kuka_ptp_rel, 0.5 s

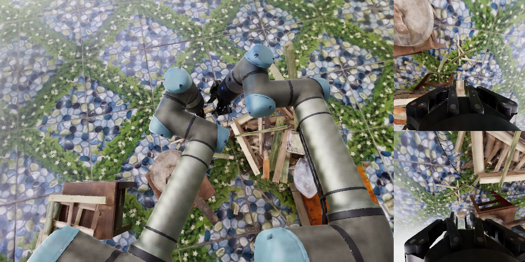R joints 82 -65 79 -99 -68 -104, 662 -140 395, -4 39 -92, -100 -10 0, 47. L joints 54 -56 72 -116 -102 49, 660 -95 369, 2 -26 -97, 100 9 0, 24. Camera 365 -12 1180, 26 -6 -96, -20 -98 0

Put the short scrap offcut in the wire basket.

R: PTP_REL {A1 0.37, A2 0.50, A3 1.13, A4 -2.03, A5 0.07, A6 0.96}
R: GRIP(6.3)
L: GRIP(0.0)
